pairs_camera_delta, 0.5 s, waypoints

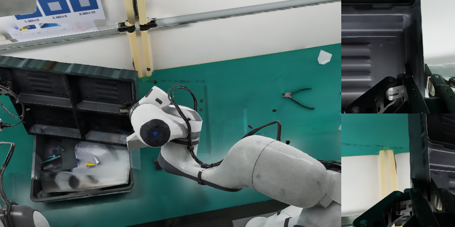R -115 -37 1020, -23 -24 94, -97 14 -20, 18. L -567 -110 1037, 11 -39 92, -99 -14 6, 20. Camera 1260, 0 -43 -90

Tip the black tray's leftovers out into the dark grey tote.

R: position x=-11 y=-17 z=+24 rotation rx=-8.7 ry=-3.2 rz=-1.4 grip=-17 | L: position x=-7 y=-29 z=+23 rotation rx=-7.6 ry=-2.1 rz=-1.3 grip=-20
